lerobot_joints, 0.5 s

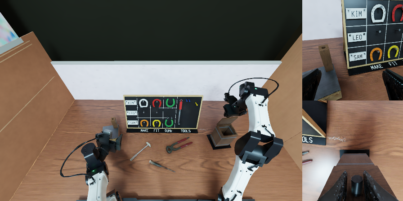R joints -19 123 131 -85 -8 -26, 432 -382 231, 26 4 -97, 12 -99 0, 23. L joints 28 59 17 25 42 10, 311 298 199, 95 -23 -21, -23 -97 1, 81. Camera -44 65 849, 69 3 -72, 2 -100 -2
{"right_j1.pos": -18.5, "right_j2.pos": 122.6, "right_j3.pos": 131.0, "right_j4.pos": -85.1, "right_j5.pos": -7.6, "right_j6.pos": -25.7, "right_grip.pos": 24, "left_j1.pos": 28.5, "left_j2.pos": 58.7, "left_j3.pos": 16.9, "left_j4.pos": 24.6, "left_j5.pos": 42.2, "left_j6.pos": 10.3, "left_grip.pos": 86}

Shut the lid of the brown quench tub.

{"right_j1.pos": -18.4, "right_j2.pos": 122.6, "right_j3.pos": 130.9, "right_j4.pos": -84.9, "right_j5.pos": -7.1, "right_j6.pos": -25.7, "right_grip.pos": 13, "left_j1.pos": 28.5, "left_j2.pos": 58.7, "left_j3.pos": 16.9, "left_j4.pos": 24.6, "left_j5.pos": 42.2, "left_j6.pos": 10.3, "left_grip.pos": 87}
